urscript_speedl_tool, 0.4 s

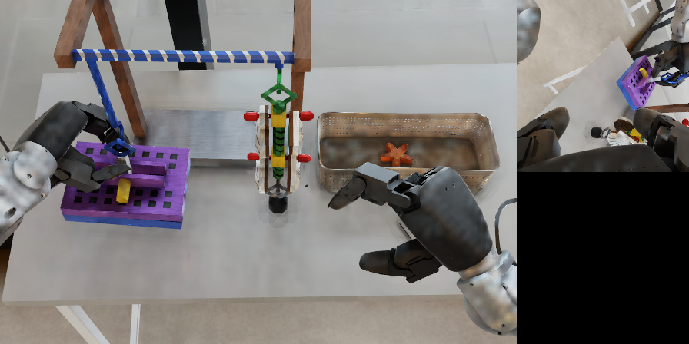R 82 519 270, -82 56 6, -46 -72 52, 61, tips -25 62 126, -23 132 118, -53 60 57. L -178 571 393, 64 77 5, -1 -5 100, 11, tips 1 74 125, 0 92 128, 42 40 58. Camera 702, -2 83 55, 100 2 0

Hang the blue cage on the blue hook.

speedl(in_tool([0.000, 0.000, 0.000, 0.00, 0.00, 0.00]), a=5) # right
rq_move(76) # right
set_thumb([0.000, 0.000, 0.000]) # right
set_index([0.000, 0.000, 0.000]) # right
set_middle([0.000, 0.000, 0.000]) # right
speedl(in_tool([0.012, 0.016, 0.017, 0.00, 0.00, 0.00]), a=5) # left
rq_move(255) # left
set_thumb([0.000, 0.000, 0.000]) # left
set_index([0.000, 0.000, 0.000]) # left
set_middle([0.000, 0.000, 0.000]) # left
